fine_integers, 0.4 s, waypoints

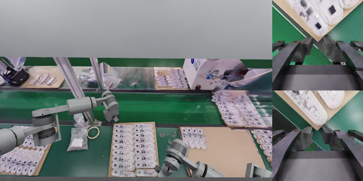R 220 -136 15, -1 -1 -100, 72 -70 0, 25. L 568 175 16, 2 3 -100, -73 69 0, 27. Base. Camera 108 0 918, 66 1 -75, 0 -100 -1
21993,-13635,1455,28925,12174,-251,2527,56784,17469,1609,-12322,28566,228,2703,0,0,0

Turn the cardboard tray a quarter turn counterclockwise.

21797,-13628,2575,29088,12242,388,2035,56556,17403,3013,-12510,29044,-23,2202,-18,17,0
